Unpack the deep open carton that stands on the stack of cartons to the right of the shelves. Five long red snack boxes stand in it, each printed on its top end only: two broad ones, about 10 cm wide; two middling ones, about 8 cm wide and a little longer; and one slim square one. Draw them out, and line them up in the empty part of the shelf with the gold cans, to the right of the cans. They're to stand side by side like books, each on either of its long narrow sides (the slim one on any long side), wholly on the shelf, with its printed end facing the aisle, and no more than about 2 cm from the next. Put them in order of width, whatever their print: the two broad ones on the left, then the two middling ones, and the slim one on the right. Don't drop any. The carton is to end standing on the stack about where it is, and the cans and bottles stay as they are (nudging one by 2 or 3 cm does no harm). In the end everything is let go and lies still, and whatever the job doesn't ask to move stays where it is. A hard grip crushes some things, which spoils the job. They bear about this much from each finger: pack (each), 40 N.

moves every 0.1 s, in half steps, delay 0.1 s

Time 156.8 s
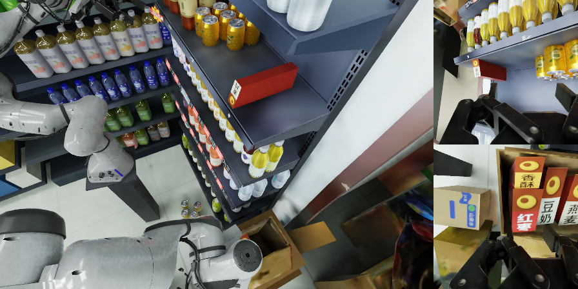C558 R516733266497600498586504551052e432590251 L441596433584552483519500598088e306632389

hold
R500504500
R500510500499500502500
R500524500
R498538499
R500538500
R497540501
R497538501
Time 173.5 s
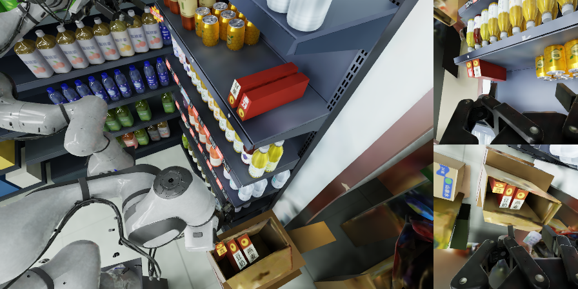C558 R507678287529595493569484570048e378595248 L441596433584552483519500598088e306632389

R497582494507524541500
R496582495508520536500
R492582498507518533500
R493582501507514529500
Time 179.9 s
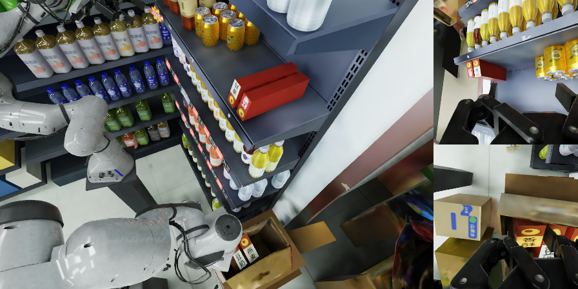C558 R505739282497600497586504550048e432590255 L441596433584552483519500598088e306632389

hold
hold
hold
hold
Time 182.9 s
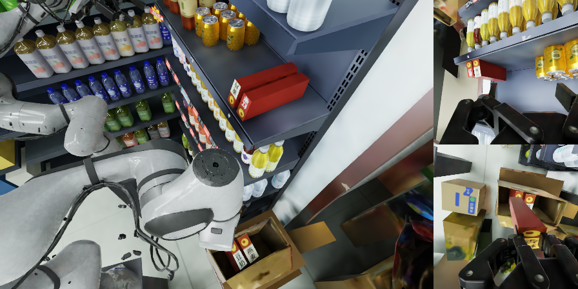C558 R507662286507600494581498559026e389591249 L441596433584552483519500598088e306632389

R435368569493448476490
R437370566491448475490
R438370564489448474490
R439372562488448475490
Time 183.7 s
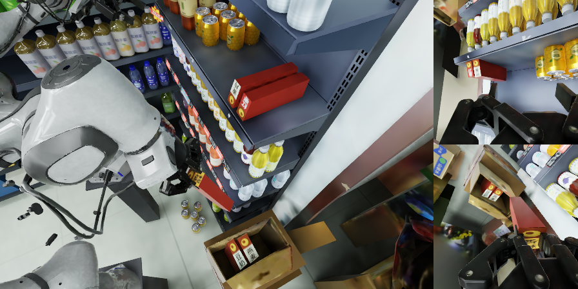C558 R491625306538593499542484589026e371599241 L441596433584552483519500598088e306632389

R464390558487448474490
R471396557487448474490
R481402556488448473490
R490404556489448471490
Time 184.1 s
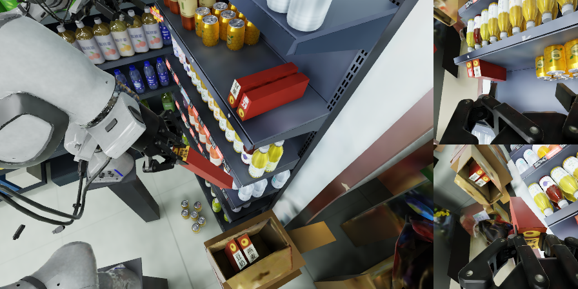C558 R484608315551586506514485598026e369600238 L441596433584552483519500598088e306632389

R499410556490448469490
R502414554490446469490
R509418550491446470490
R512422545491446470490
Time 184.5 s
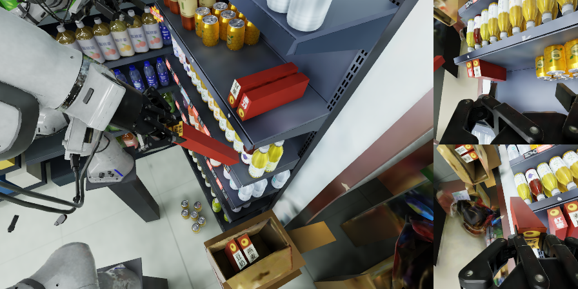C558 R483597322561578516488489599026e369601234 L441596433584552483519500598088e306632389

R522434547492450468490
R532444550493452467490
R546474553495462468490
R555498553498470471490
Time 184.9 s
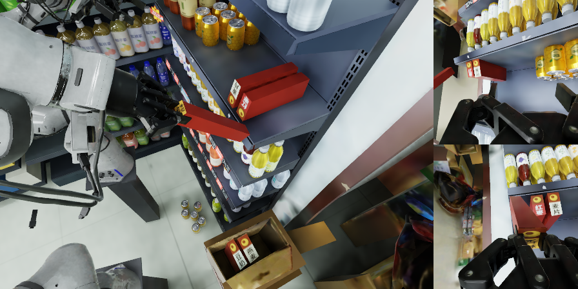C558 R486587328567568529466495594026e371600231 L441596433584552483519500598088e306632389

R561520552500480475490
R560530549504486477490
R557532545505490478490
R558532541505494478490
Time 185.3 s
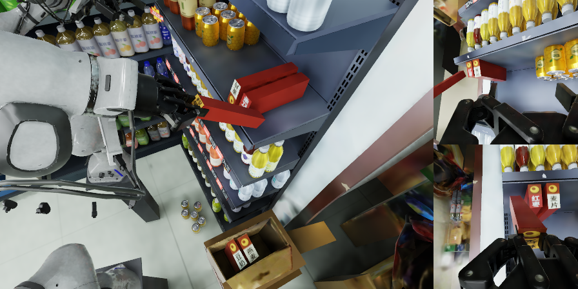C558 R494590333572561535458498591026e373599231 L441596433584552483519500598088e306632389

R559530537505496478490
R560530535507498479490
R561530538507500479490
R561530538509500480490
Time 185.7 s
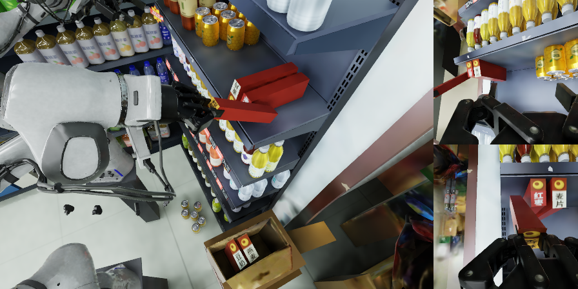C558 R503597339576551539455499589026e375598234 L441596433584552483519500598088e306632389

R559532537508500482490
R559534537508500482490
R556536535507500483490
R556538535507500483490
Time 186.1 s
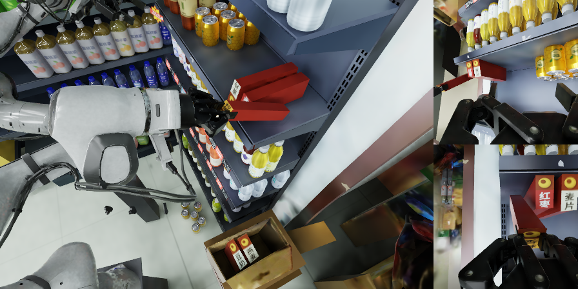C558 R512604343580544540456499590026e376596241 L441596433584552483519500598088e306632389

R552540533506500485490
R552540533505498487490
R549546531504498489490
R549554531505500491490
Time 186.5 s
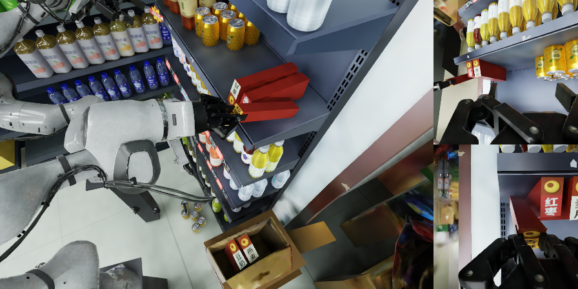C558 R518611347583537542455500589026e379595250 L441596433584552483519500598088e306632389

R546560528504500493490
R545564527
R542562523502500496490
R537558520
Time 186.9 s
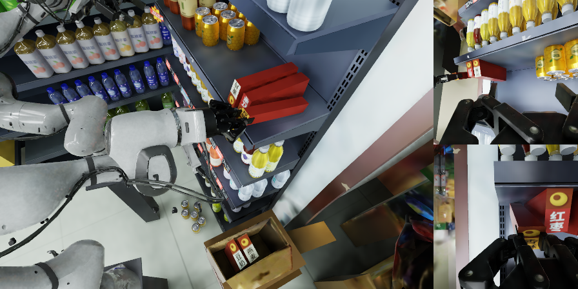C558 R524618351584533542455500589026e381594259 L441596433584552483519500598088e306632389

R528544515
R525536513
R520530513
R518526512501498498490
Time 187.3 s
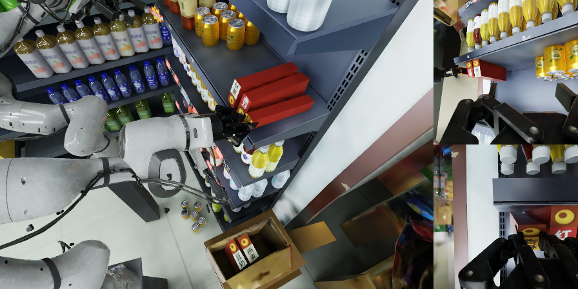C558 R528626353585532542456500590026e384595268 L441596433584552483519500598088e306632389

R518524512
R516520509
R515518510
R515518510
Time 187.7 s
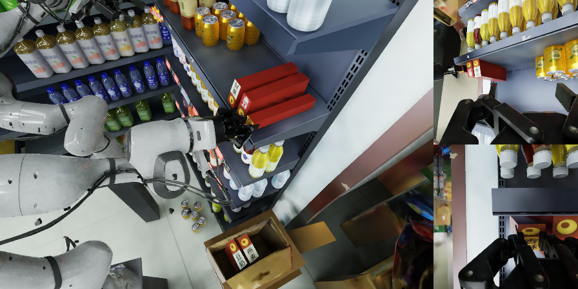C558 R529629354585531542455500589026e385596271 L441596433584552483519500598088e306632389

R515518510
R513516509
R512510507
R511504506
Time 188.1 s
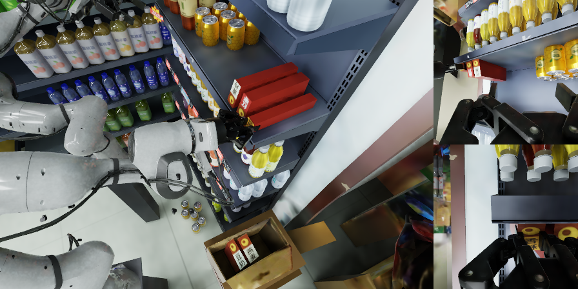C558 R530631354585531543455501589026e386596273 L441596433584552483519500598088e306632389

R509502505
R508502507
R508500507
R508500507
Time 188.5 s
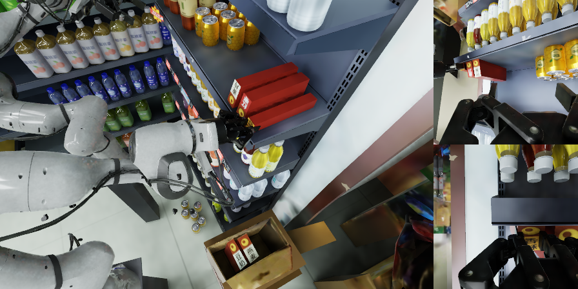C558 R530632354585531543455501589026e386596274 L441596433584552483519500598088e306632389

R506500506
R504500505
R504500505
R503500504
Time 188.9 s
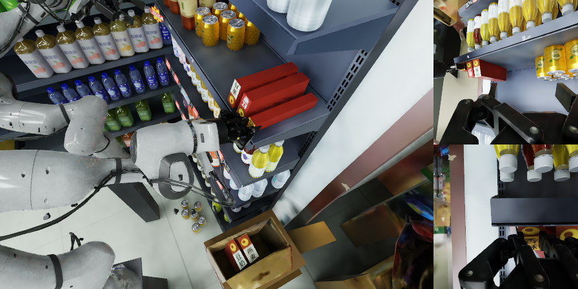C558 R531632355585531543455499589026e387596275 L441596433584552483519500598088e306632389

hold
hold
hold
hold
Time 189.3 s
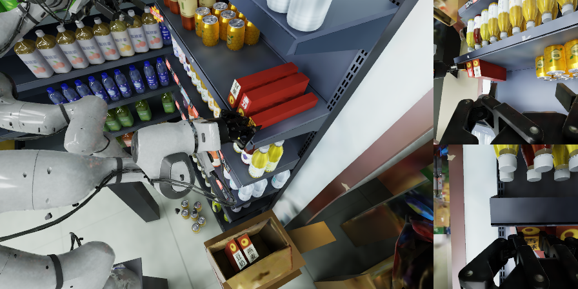C558 R531632355585531543455499589026e387596275 L441596433584552483519500598088e306632389

hold
hold
R498498499500500500515
R498498499500500500515
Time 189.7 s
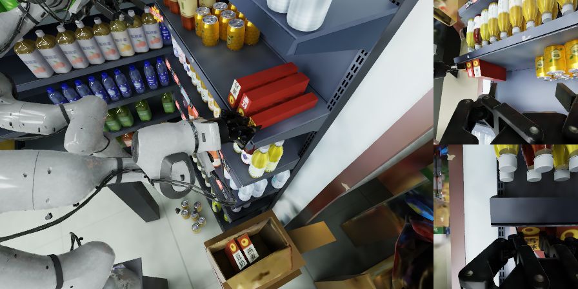C558 R531632355585531543455500589026e388596274 L441596433584552483519500598088e306632389

R492496493500500500515
R486494488500500500508
R476490485
R466490479
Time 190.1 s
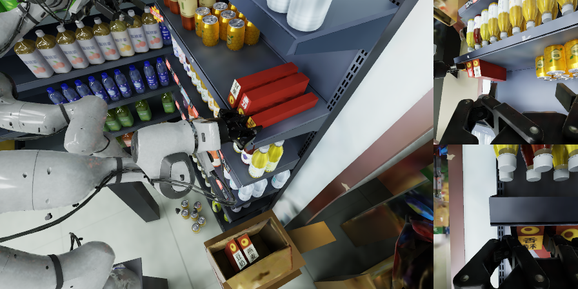C558 R531632355585531543454500589041e388596274 L441596433584552483519500598088e306632389

R460492473
R456492469
R446488461
R435482453496506498500
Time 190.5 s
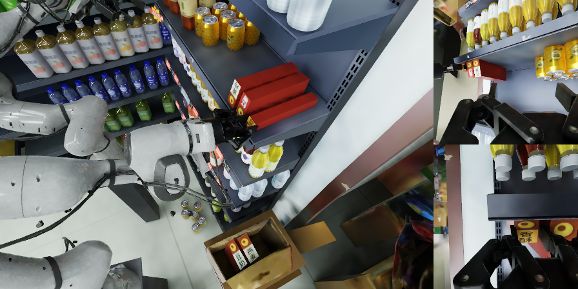C558 R527630354584531546453498588041e386595270 L441596433584552483519500598088e306632389

R428480444498508499500
R425480438497510501500
R432490428501516507500
R440498422502522513500
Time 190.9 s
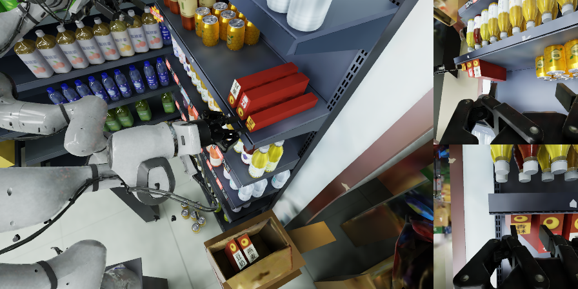C558 R518628350583532545453499588041e377597262 L441596433584552483519500598088e306632389

R462514415506528519500
R481526414509532525500
R497536414511536529500
R506540414513538530500
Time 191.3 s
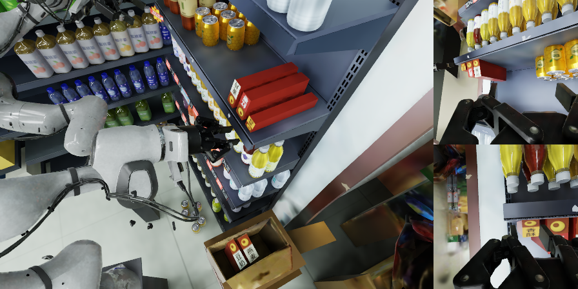C558 R514631342584541535464494593041e371599255 L441596433584552483519500598088e306632389

R509540418513538530500
R509538418513538530500
R508534420512538532500
R509532421514538533500
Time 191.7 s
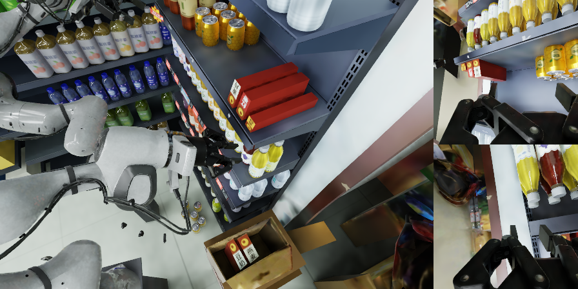C558 R517639331582553523482487597041e370599253 L441596433584552483519500598088e306632389

R509528425514538533500
R512528429515538531500
R514532433514538533500
R519534433514538533500
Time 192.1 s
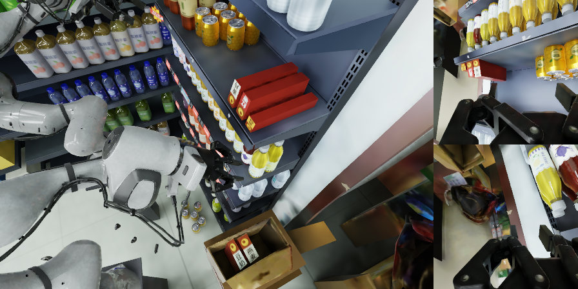C558 R519646321575565512501481598041e371599253 L441596433584552483519500598088e306632389

R523536433512538532500
R525536434512538532500
R525540438513538530500
R524542440511538529500
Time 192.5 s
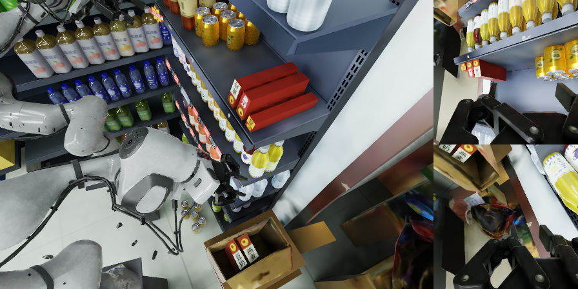C558 R521653312565576504519479596041e376596254 L441596433584552483519500598088e306632389

R524546445511538529500
R523546446511536529500
R523548449510536528500
R522548451510536528500
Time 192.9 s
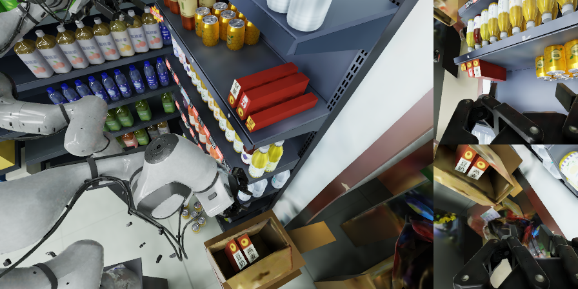C558 R524662305554584498536479591041e383593256 L441596433584552483519500598088e306632389

R523550453511534526500
R522552455509534525500
R521554457509534525500
R520556459507534524500
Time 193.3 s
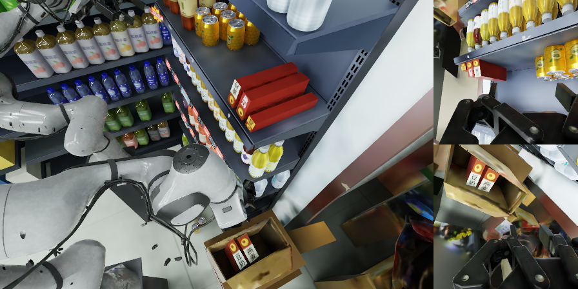C558 R527672299542591495550481585041e392591258 L441596433584552483519500598088e306632389

R520556463507532524500
R519556465507532524500
R519556465505532523500
R521556466505532523500
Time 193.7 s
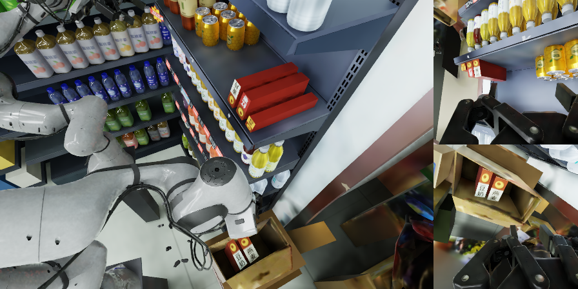C558 R529682294530595494561485578041e402589258 L441596433584552483519500598088e306632389

R521558466505532523500
R521558466505532523500
R521558466504532523500
R522558464504530523500
